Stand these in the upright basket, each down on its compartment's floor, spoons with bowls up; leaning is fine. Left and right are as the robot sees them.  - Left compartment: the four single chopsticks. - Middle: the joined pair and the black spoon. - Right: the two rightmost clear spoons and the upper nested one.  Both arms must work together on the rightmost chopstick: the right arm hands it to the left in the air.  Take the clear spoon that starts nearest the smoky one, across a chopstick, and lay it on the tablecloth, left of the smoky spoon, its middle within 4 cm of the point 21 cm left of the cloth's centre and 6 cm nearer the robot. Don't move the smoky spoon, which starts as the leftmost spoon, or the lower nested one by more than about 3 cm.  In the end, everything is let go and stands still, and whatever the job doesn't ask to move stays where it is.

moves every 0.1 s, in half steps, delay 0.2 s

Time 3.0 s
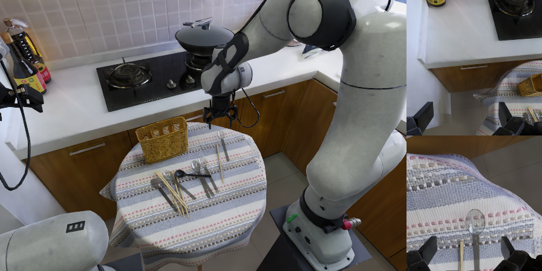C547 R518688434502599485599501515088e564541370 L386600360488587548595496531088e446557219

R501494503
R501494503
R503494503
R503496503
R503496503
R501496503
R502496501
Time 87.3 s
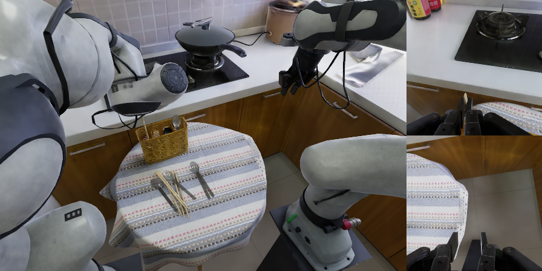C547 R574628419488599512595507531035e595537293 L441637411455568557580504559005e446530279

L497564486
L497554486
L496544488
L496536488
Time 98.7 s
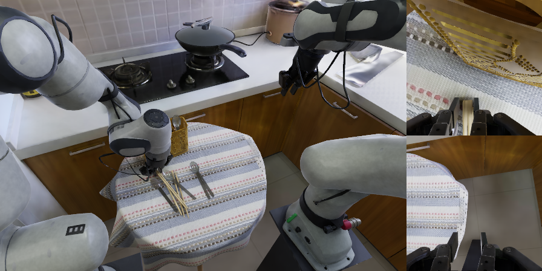C547 R574628419488599512595507531035e595537293 L452699382486598517577500564023e421541323

L503500499501500498477
L503500499501500498477
L503500499501500498479
L501500498501500498488
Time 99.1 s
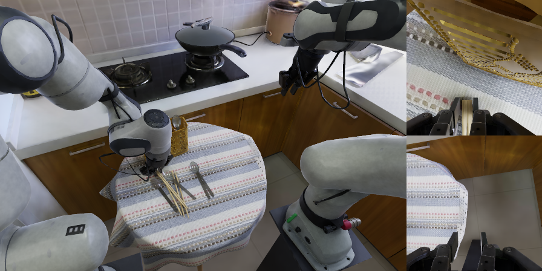C547 R574628419488599512595507531035e595537293 L452699382486598517577500564017e421541323

L501500498501500498488
L501500498500500500488
hold
hold
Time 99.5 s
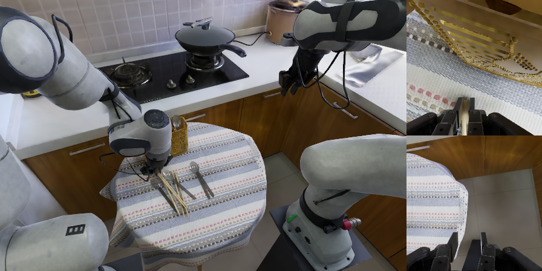C547 R574628419488599512595507531035e595537293 L452699382486597517577500564012e421541323

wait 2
L501486498
L501470496
L505446491
L508422484
L504402478
L493392467504502506490
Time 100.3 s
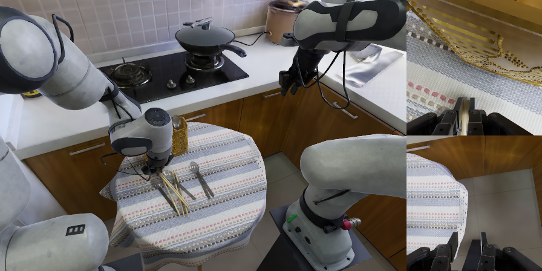C547 R574628419488599512595507531035e595537293 L455698382487598516576500565012e422540321

L482378478514502518490
L476368491522500532490
L476362508531498544490
L482360519536496548490
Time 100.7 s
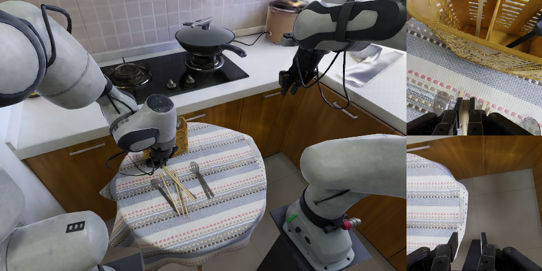C547 R574628419488599512595507531035e595537293 L459685382487598517576499565012e428533308

L490362526537494548490
L493364536538494546490
L496366544538494546490
L498370546536494546490
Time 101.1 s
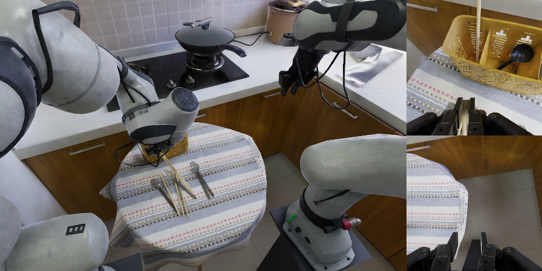C547 R574628419488599512595507531035e595537293 L459666385465588532574505567012e437529290

L499374547536494546490
L502376546535494543490
L505378544533494542490
L507384543531494542490
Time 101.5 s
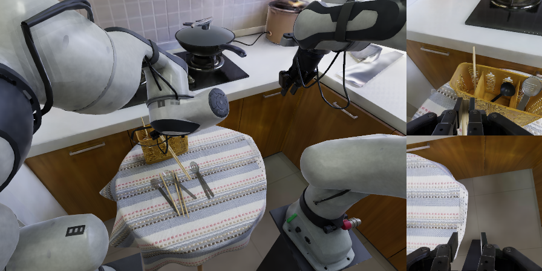C547 R574628419488599512595507531035e595537293 L459647392445569547571509570012e441529284

L511392545529494541490
L512402547526492538490
L514410548525492537490
L513418550523490534490
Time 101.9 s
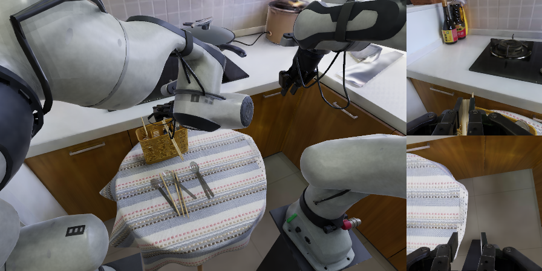C547 R574628419488599512595507531035e595537293 L460625398430541558567510574012e441530288

L508432559523490534490
L502444567523490536490
L491480565514490526490
L484512554504492517490
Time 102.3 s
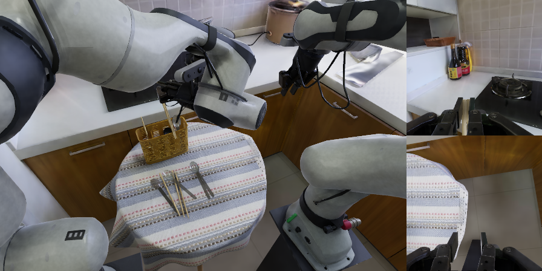C547 R574628419488599512595507531035e595537293 L462607406422514561562510578012e439533304

L480524542499492508490
L482516530499494508490
L486508520500496506490
L493502512498496506490
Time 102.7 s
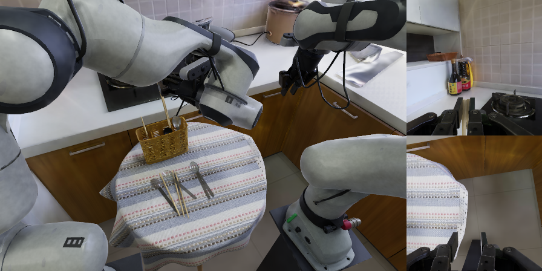C547 R574628419488599512595507531035e595537293 L460607415420502559559510580012e438539317

L493504508496498505490
L492504510496498505490
L489508513496496505490
L488510515496496505490
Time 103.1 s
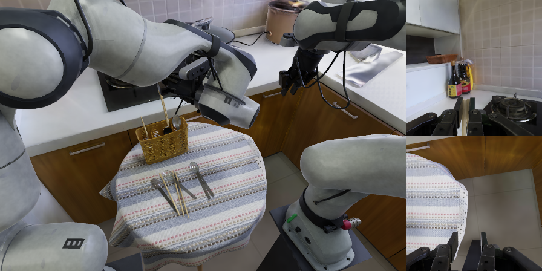C547 R574628419488599512595507531035e595537293 L459607417419500559559509580012e438540320

L489512511496496505490
L493510506495496502490
L495508502495496502490
L496504500495496502490
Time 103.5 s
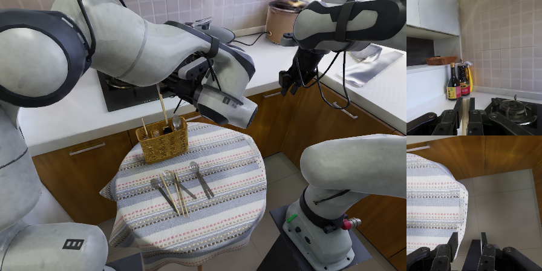C547 R574628419488599512595507531035e595537293 L458608419419498559559509580012e438541322

L496504500495498502490
L494504498495498502490
L494504498495498502490
L494504498495498502490
L494504498495498502490
L494504498495498502490
L494504498495498502490
L494504498495498502490
L494504498495498502490
L494502498
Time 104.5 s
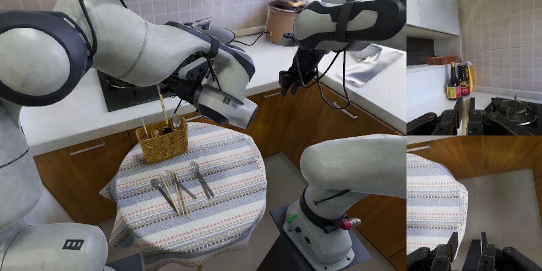C547 R574628419488599512595507531035e595537293 L458608420419498559558509581012e438542322

L496502499
hold
hold
hold
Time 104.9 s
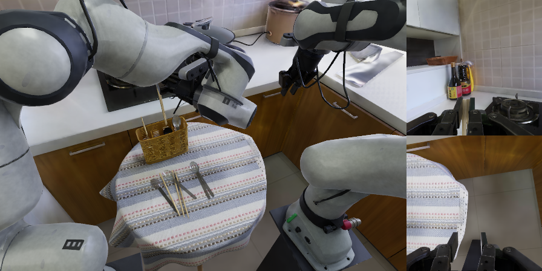C547 R574628419488599512595507531035e595537293 L458609420419498558558511581012e438542323

L498526499
L498554499
L499582497
L502600494
L506592496
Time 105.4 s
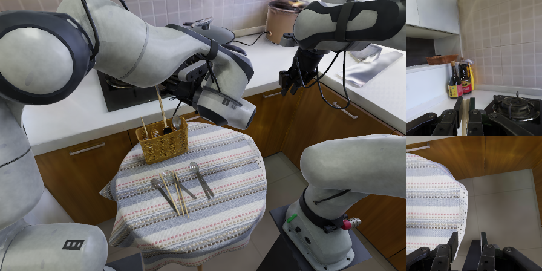C547 R574628419488599512595507531035e595537293 L457612420419499558557513581012e438543325

L510590497
L511586500507502498490
L512576502507502498490
L512578502507500498490
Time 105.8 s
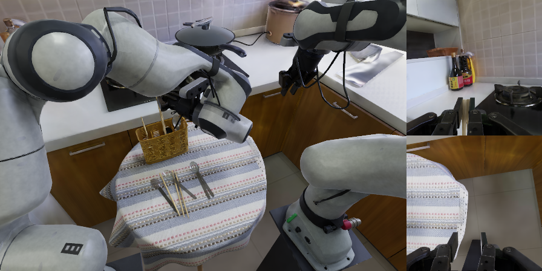C547 R574628419488599512595507531035e595537293 L456627418418500558557515581012e440550332

L512584502507500498490
L511572504507500498490
L514558503507502498490
L518544504507502498490
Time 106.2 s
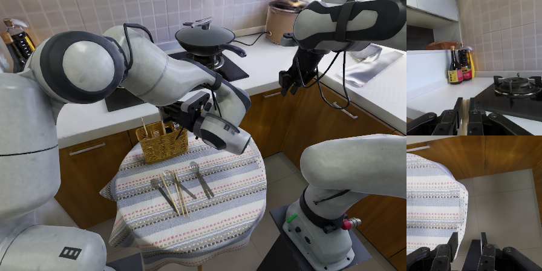C547 R574628419488599512595507531035e595537293 L457638418418499557557515581013e443556337

L518534504508502496490
L519528505508502496490
L515518506508502496490
L513508505507502498490
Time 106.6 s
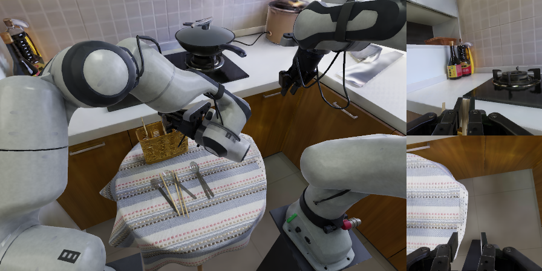C547 R574628419488599512595507531035e595537293 L458648417418499557557515581013e446562342

L509502505507502498514
L507498505507502498512
L507496505507502498512
L507496505507502498500
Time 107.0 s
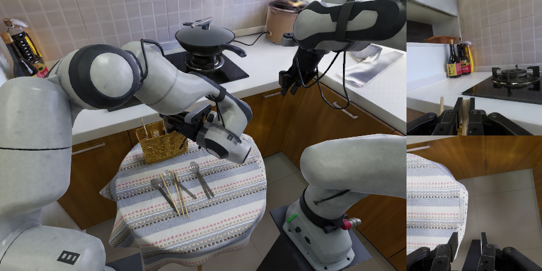C547 R574628419488599512595507531035e595537293 L459650417418499557557515581013e447564343

L507496505507502498500
L507498505507502498500
L507498505507502498500
L507498503505502498500
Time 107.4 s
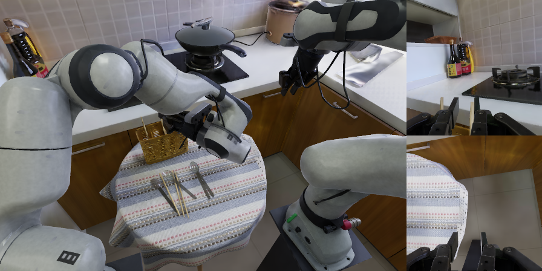C547 R574628419488599512595507531035e595537293 L459650417418499557556515581024e447564343

L506500502
L506500502
L505500504
L523482489
L544464474
L559454462503502497507
L564452456503500497507
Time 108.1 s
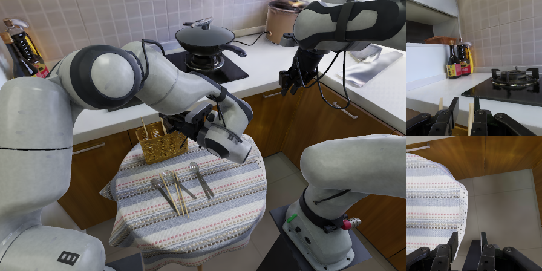C547 R574628419488599512595507531035e595537293 L460649417418498558557514581024e448564342

L553456456501498498506
L531466469
L521474474
L515478476
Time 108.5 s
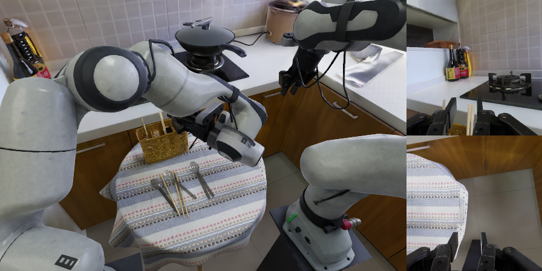C547 R574628419488599512595507531035e595537293 L469644412419497559558512580031e451563341

L515480476
L515480476
L517482477
L515482476
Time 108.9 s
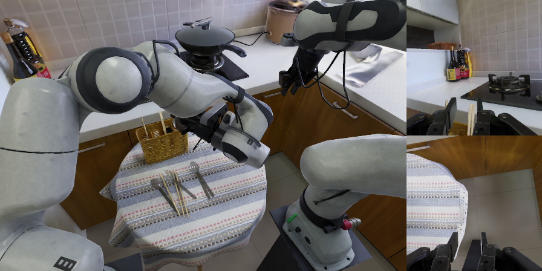C547 R574628419488599512595507531035e595537293 L472642410419497559558511581031e453563340

L515482478
L515482478
L511484483
L506486485
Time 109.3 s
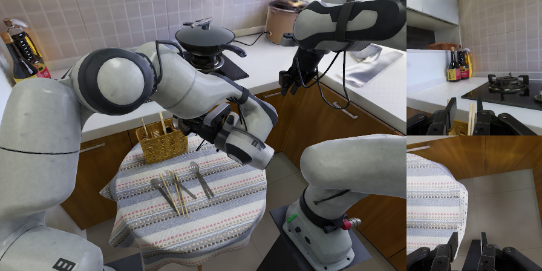C547 R574628419488599512595507531035e595537293 L475641408419497559558511581031e455563339

L500488487
L498490489
L498490489
L498490489
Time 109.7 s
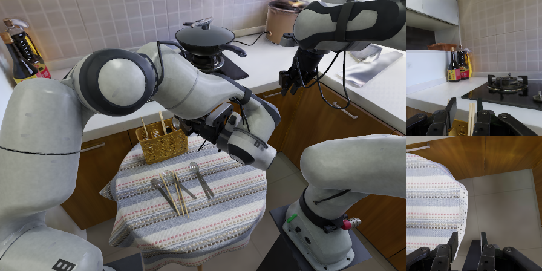C547 R574628419488599512595507531035e595537293 L476641408419497559558511581031e456563338

L499488491
L500488494
L501492498
hold
